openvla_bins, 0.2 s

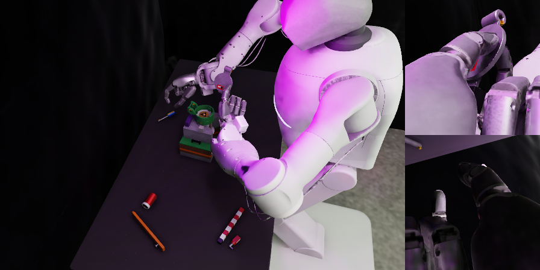R -130 -134 1371, -45 85 28, 76 53 -39, 28, tips -49 -75 200, -46 -110 199, -28 -77 98, -6 -78 91, 12 -85 82. L 91 -175 1112, 7 -96 -26, 40 -21 89, 4, tips -41 90 190, -42 101 190, -26 79 99, -6 81 93, 13 87 83. Camera 994, 0 -69 -72

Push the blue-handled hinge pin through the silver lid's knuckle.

135 134 163 128 164 141 84 128 128 128 128 128 128 128 128 128 128 128 128 128 128 128 128 128 128 128 128 128 0 128 128 128 128 128 128 128 128 128 128 128 128 128 128 128
